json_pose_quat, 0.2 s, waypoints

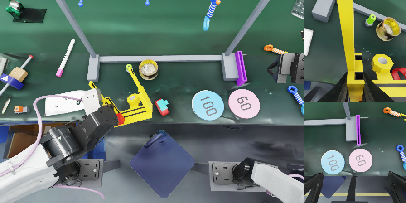R 281 -351 294, 45 3 -89, 0 -100 -3, 90. L 217 169 124, 70 -9 -71, 20 -93 31, 16. Camera 55 3 715, 30 2 -95, 2 -100 -2
{"right": {"position": [0.281, -0.351, 0.294], "rotation": [0.014, -0.973, 0.003, -0.232], "gripper": 0.090}, "left": {"position": [0.217, 0.169, 0.124], "rotation": [0.108, 0.911, 0.151, 0.367], "gripper": 0.016}}

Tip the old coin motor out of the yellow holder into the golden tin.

{"left": {"position": [0.247, 0.180, 0.140], "rotation": [0.044, 0.850, 0.124, 0.509], "gripper": 0.000}}
